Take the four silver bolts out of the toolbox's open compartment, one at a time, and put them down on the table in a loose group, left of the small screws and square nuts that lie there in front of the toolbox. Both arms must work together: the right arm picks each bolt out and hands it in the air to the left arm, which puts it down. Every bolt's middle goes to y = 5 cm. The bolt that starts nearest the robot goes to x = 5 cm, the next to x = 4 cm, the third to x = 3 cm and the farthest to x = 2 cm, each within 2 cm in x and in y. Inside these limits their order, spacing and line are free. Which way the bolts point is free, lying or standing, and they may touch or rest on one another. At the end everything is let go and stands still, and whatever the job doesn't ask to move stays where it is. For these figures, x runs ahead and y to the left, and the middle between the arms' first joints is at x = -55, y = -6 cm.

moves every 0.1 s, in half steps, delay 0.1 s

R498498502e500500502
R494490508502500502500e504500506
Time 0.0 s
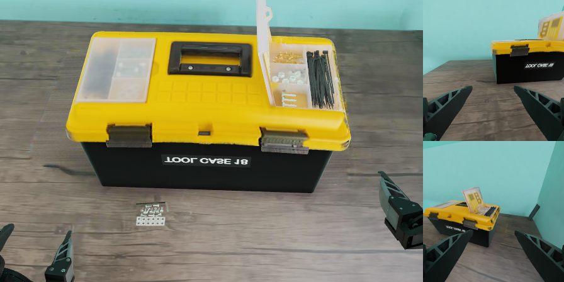C551 R562633345476526593597501525083e548662230 L439666344517525595598499482083e426659204

R487478517506498502500e507498512
R479468525510496504500e511498517
R472458533512496505500e515496523
R466452536510494506500e520494531
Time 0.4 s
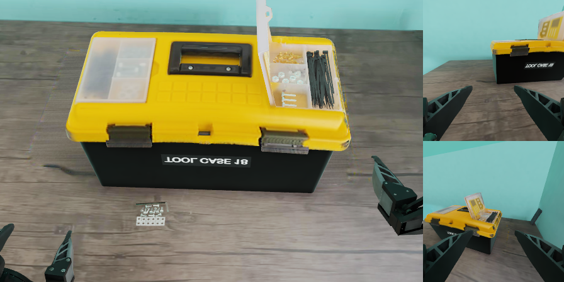C551 R559628349474520594596502526083e549662232 L439666344517525595598499482083e426659204

R460446538512494505500e522492535
R456440542512494507500e524490537
R450442542510492510500e526486541
R448442543508492510500e528484543
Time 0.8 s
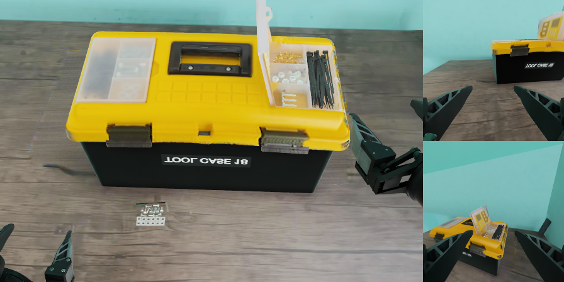C551 R550617357469511595595505530083e554660239 L439666344517525595598499482083e426659204

R444446541506494510500e530482545
R442450539504494508500e530478545
R442460537500492508500e530476547
R444468535496494506500e532472547
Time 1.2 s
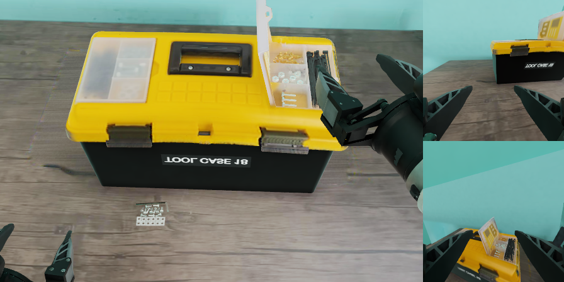C551 R541607364465505594593511534083e559657247 L439666344517525595598499482083e426659204

R446480535492496504500e532468545
R448490533490498502500e532466543
R455504528486500501500e534464540
R461514526482500499500e534460538
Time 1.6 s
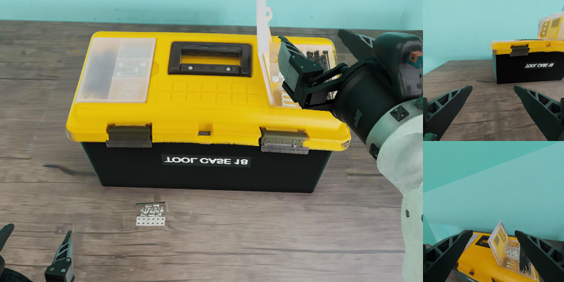C551 R530603371463508592592517536083e566651256 L439666344517525595598499482083e426659204

R471526523480502495500e532460537
R481536521478506491500e530458533
R489544517475508489500e530458531
R499546512475508487500e529458527
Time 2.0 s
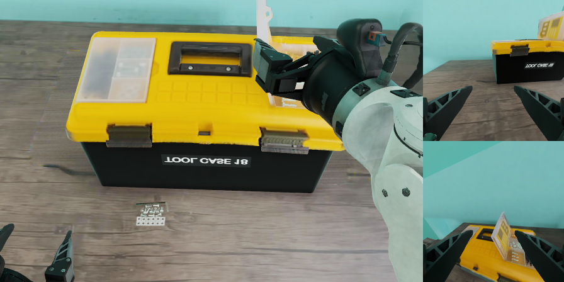C551 R523610376466525591593521529083e573642263 L439666344517525595598499482083e426659204

R510550508475510485500e527458523
R522552505475512483500e527460519
R528552501475512483500e525462515
R536548496477512483500e523464513
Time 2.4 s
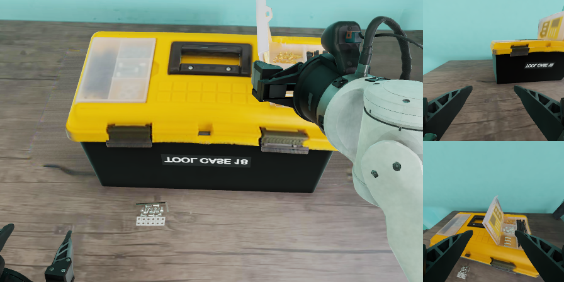C551 R526621377476545586597516518083e578634268 L439666344517525595598499482083e426659204

R538544494479512483500e520468509
R540540494481512483500e518470507
R540534492483510485500e516474505
R538528492487510487500e514478503
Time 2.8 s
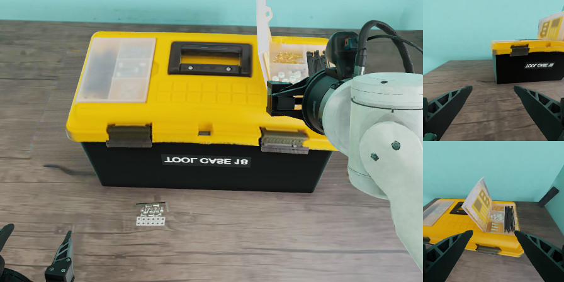C551 R533629376488558581599508509083e582628270 L439666344517525595598499482083e426659204

R532522492490508490500e510482502
R522516493492506492500e508488502
R516506497496504494500e504492502
R506502500e502496502
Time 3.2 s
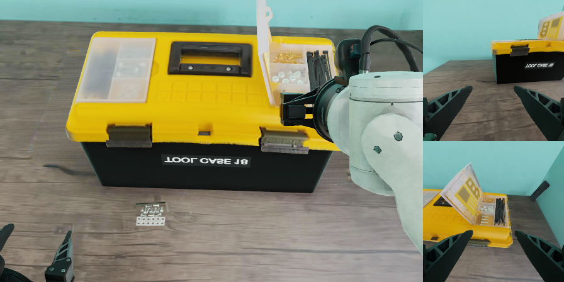C551 R539634374497565576600500503083e584624270 L439666344517525595598499482082e426659204

R504500500
hold
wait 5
R494508510492500502460
R487514519486500505460
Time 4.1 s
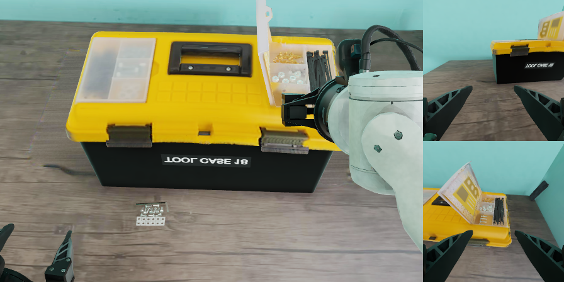C551 R539635374498566575600500503076e584623271 L439666344517525595598499482082e426659204

R476522533478500507460e474466547
R474526539474502507477e471454553
R485514529484502503490
R487512523488500503500
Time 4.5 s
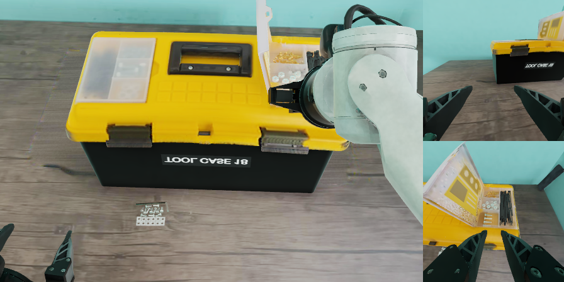C551 R535639380495577564600505502029e579618279 L439666344517525595598499482082e426659204

R487518523486500503500e483468527
R487516523488500503500e487460527
R493510518490502500500
R491508512492500502500
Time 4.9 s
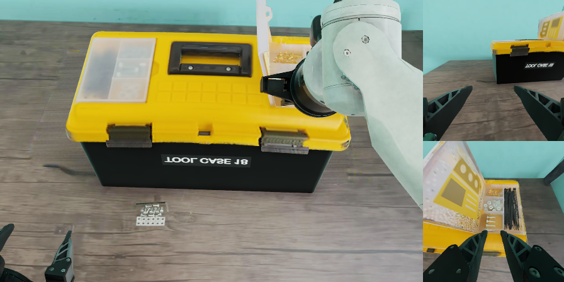C551 R533643384494582557600507501028e576612284 L439666344517525595598499482082e426659204

R490508510
R494508510496500502500e502470508
R492510508e502462510
R504504510496502498500
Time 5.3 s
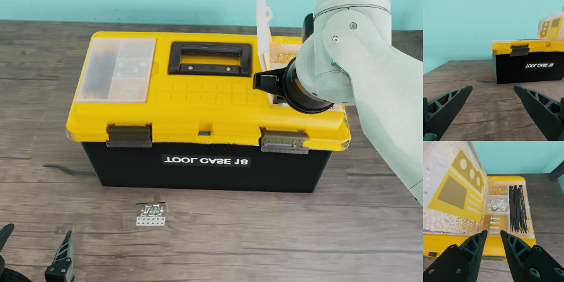C551 R531645386492584554600509501028e574610286 L439666344517525595598499482082e426659204

R498508508
R494506506
R496504502e502482504
Re504482502
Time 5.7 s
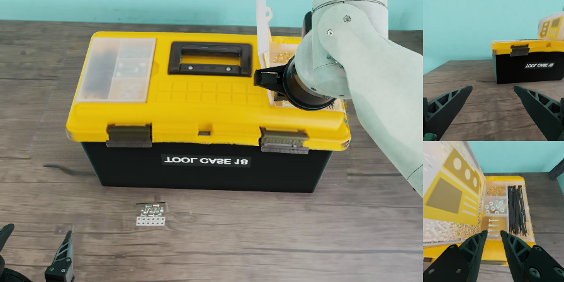C551 R531646387493585553600508500028e573607288 L439666344517525595598499482082e426659204

R504498502
hold
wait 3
R498508506
R498516510
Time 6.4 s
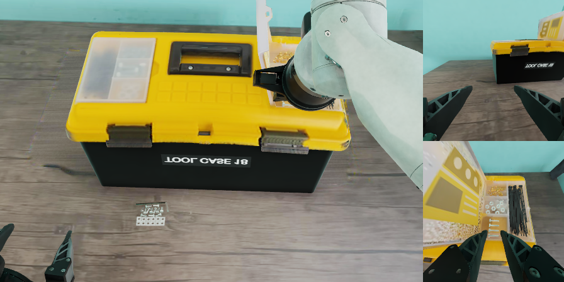C551 R531646388493585553600508500028e574604288 L439666344517525595598499482082e426659204

R496518508
R496518504e500484504
R498516502e502478504
R506510504
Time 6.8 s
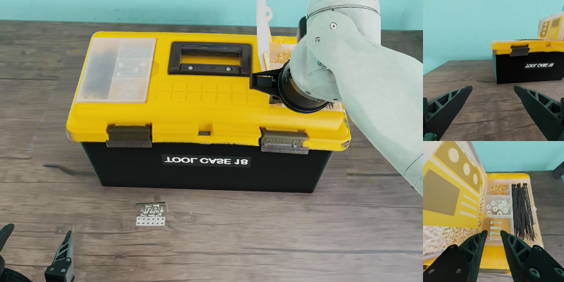C551 R530649389492585552600509500028e573604288 L439666344517525595598499482082e426659204

R504512504
R500514504
R498512502
R498506500e500480502
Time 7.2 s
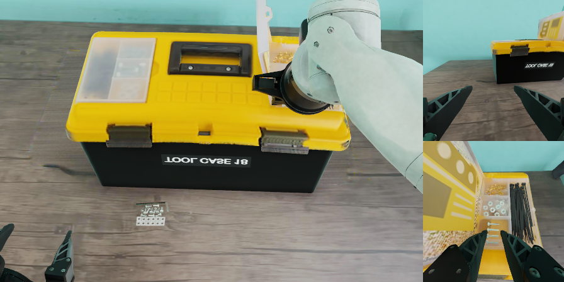C551 R531650390493585553600508500028e573602288 L439666344517525595598499482082e426659204

R498504498e502476502
R504504496
R502506498
R502506498
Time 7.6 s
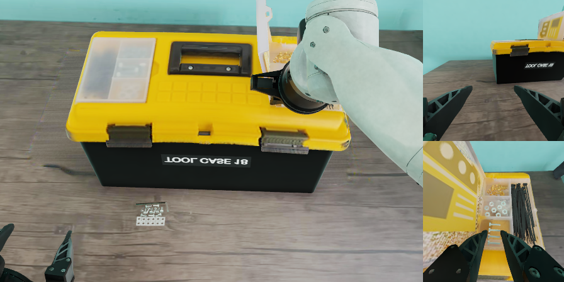C551 R531650390493585553600508500028e573600289 L439666344517525595598499482082e426659204

R500504498
R500504498
R500506498
R500506498
R500504498
R500504498
R500506498
R500506498
R500504498
R500504498
R500506498
R500506498
R500504498
R500504498
R500506498
R500506498
R500504498
R500504498
R500506498
R500506498
R500504498
R500504498
R500504498498500500484
R500502498498500500484
R500502498498500500491
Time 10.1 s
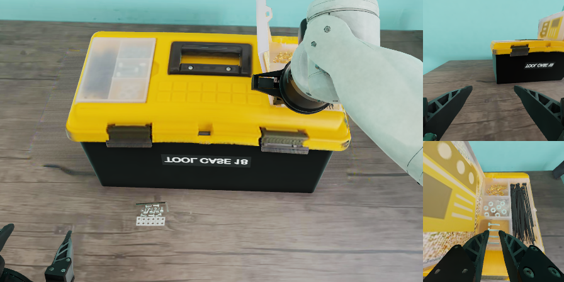C551 R531651390493585553600509500021e573599289 L439666344517525595598499482082e426659204

R500502498498498500492
R498502498500498500492
hold
hold
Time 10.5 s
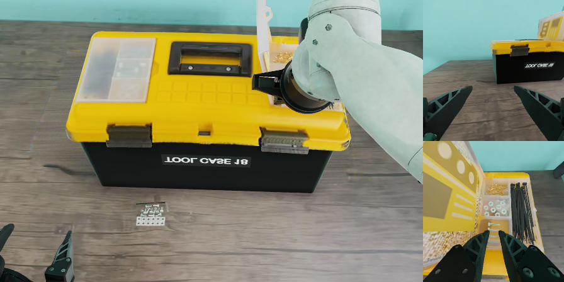C551 R531650390492585552600509500021e573599289 L439666344517525595598499482082e426659204

hold
hold
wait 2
R502486492494504506490 L510494496498502494460
R501468484489508515490 L518488491495506488460
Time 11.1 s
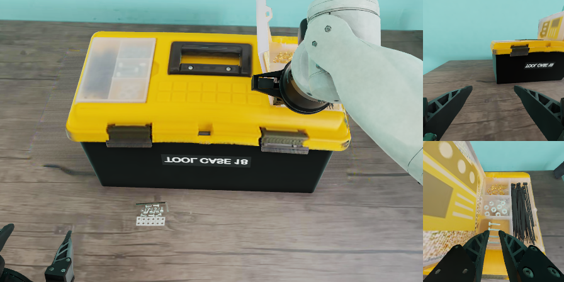C551 R531650390492585552600510500021e574599289 L440666344518526595598498482076e426659204

R499458474485512521490 L527478487495510482460
R496456468483514527490 L531474482493510478471
R492464462483514529490 L535474482493512476483
R488474461483514527490e523482485 L535474484493512476494
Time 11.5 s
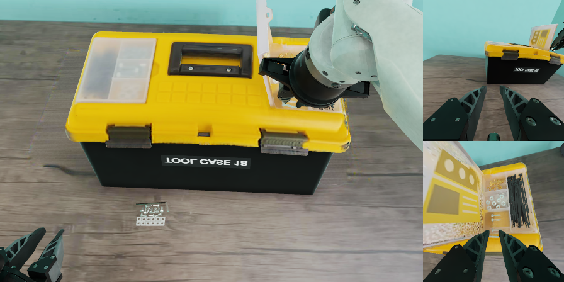C551 R530644383481589542596526489021e576597287 L446662341528527592595483476023e427659205

R484478463483514527490e519484487 L534474490491510476500
R486482465481514527490 L536472496493512476500
R472488463481514527490 L536474502495512476500
R460492462481514527490 L536480506493510476500
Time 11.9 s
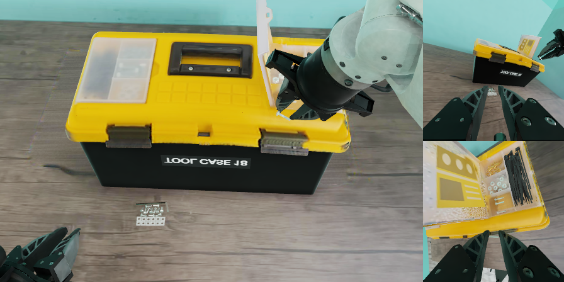C551 R526640375466589532587542474021e580595285 L454657339541527587588465469020e430660207

R444504463483512525490 L535484510493510478500
R440512469485512523490e498538498 L531486515493510482500
R445512475489508519490e492542500 L525490513495508486500e493506526
R441514475487508521490 L525490513495506484500e491504524
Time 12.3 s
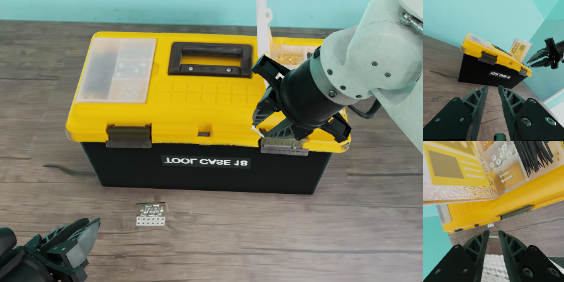C551 R517641369456586527577552462021e581599284 L460655340551525583580452465020e433662213

R435514473485508521490 L529492513493508484500
R441512477489506519490 L527492513495508486500
R441510477489508519490e484552499 L527490515495508484500
R435512473485510523490e480562497 L533490514493510482500
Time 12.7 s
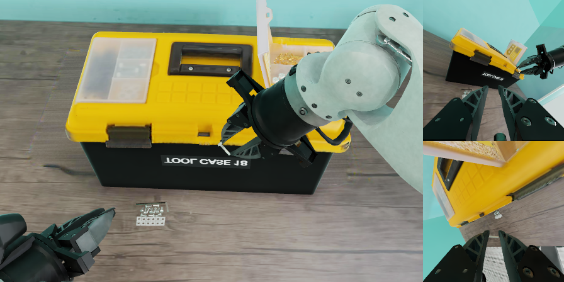C551 R504645364445580522565558451021e579606283 L466652343558521578571441463020e433663218

R439514473487508521490 L527490513495508484500e487502525
R449510478489506517490 L523492513495506486500e477500519
R453506480491506516490 L521498511495506488500
R457506482493506514490e478550493 L520494509498506490500
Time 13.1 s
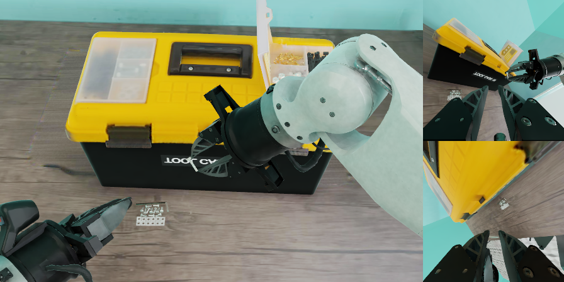C551 R494647359437575519555561442021e577614283 L471650345564517575563432462020e432663223

R467506486492504510490e474550493 L516496507498504492500
R469502487492502510490 L514494505498504492500e475498511
R486500495496502506490 L508498502e460498506
R488498495498502506490 L504502504498502498500
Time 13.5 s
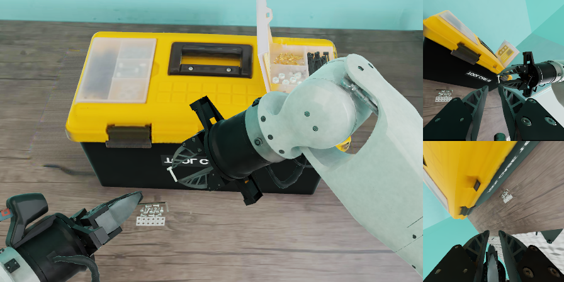C551 R487649356432571518548561437021e573622282 L475649347568514572556427461020e431663226

R486498495498502506490e478534493 L508498504
R486500495e472540493 L508496504498502496500e474496509
R482500493496502506490 L510496504e464496508
R486498495496502506490 L506502504500502498500
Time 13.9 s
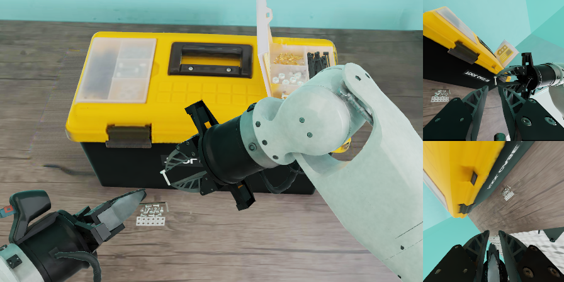C551 R485650355430569518545562435021e569627280 L476649347569513571554425461020e427663227

R486500495496502506490 L508498504500504496500
R488498497e480522495 L504498504
R492498496e482520497 Le478496505
R494496498 Le478496501
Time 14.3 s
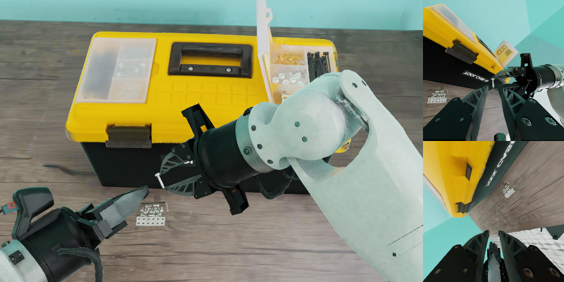C551 R483650355428568517542562434021e567630280 L477648348570512570552424461020e424662229

R498496500
R498496500
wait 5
L510502510
L517504517
